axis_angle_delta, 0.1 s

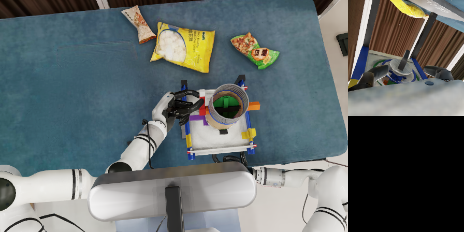R 304 -188 122, 96 28 9, -22 90 -38, 59, tips -1 90 130, -12 141 148, -18 69 92, -34 75 80, -50 77 69. L 408 -105 373, 20 -95 25, 76 -1 -65, 12, tips -3 101 112, 16 115 143, 21 69 88, 37 74 78, 53 78 69. Camera 199 -6 1119, 22 -3 -97, -11 -99 0

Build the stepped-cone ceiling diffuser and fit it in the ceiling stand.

right position: 0.0 0.0 0.0; gripper: 5.6; thumb: 0.0 0.0 0.0; index: 0.0 0.1 0.0
left position: -0.4 0.1 0.2; rotation: -0.03 -1.00 -0.01 8.5; gripper: 0.0; thumb: 0.0 0.0 0.0; index: 0.0 0.0 0.0; middle: 0.0 0.0 0.0
